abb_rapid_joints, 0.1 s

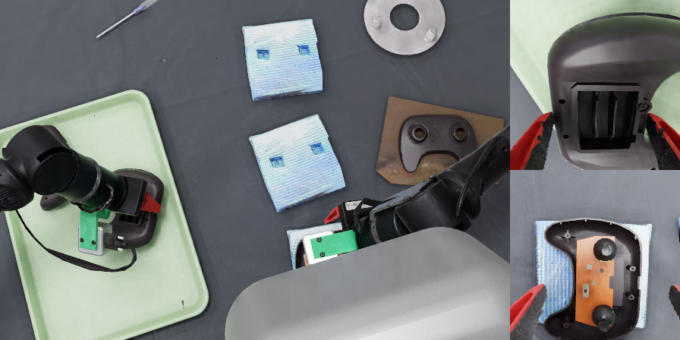R joints 9 144 -32 -41 -82 25, 219 -79 78, 4 36 -93, 99 -11 0, 87. L joints -21 139 -76 4 70 150, 387 192 43, -16 -27 -95, 47 82 -32, 66. Camera 174 68 1002, 21 -7 -98, -31 -95 0
T_ROB_R: MoveAbsJ [9.3,143.6,-32.4,-40.6,-81.9,25.3], vmax, fine, tool0;
T_ROB_R: g_MoveTo 87.1;
T_ROB_L: MoveAbsJ [-20.7,138.5,-75.9,3.5,70.2,149.7], vmax, fine, tool0;
T_ROB_L: g_MoveTo 65.6;

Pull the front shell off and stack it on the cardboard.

T_ROB_R: MoveAbsJ [12.1,135.4,-35.9,-36.7,-66.6,15.2], vmax, fine, tool0;
T_ROB_R: g_MoveTo 87.6;
T_ROB_L: MoveAbsJ [-24.4,137.4,-73.8,-1.7,69.6,145.1], vmax, fine, tool0;
T_ROB_L: g_MoveTo 24.9;
